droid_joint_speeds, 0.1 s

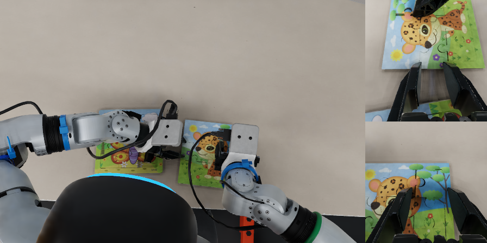R joints -19 -60 42 -45 91 21 -70, 240 -132 17, 69 2 -72, 2 -100 0, 49. L joints -60 53 -74 -18 -49 27 -21, 217 -18 14, 2 -74 -67, -100 -3 0, 29. Camera 64 -44 672, 31 4 -95, 14 -99 0

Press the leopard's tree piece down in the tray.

[-0.15, -0.09, -0.06, -0.11, 0.29, 0.02, -0.14, 0.46, 0.00, 0.01, 0.00, 0.01, 0.00, -0.01, -0.01, 0.63]
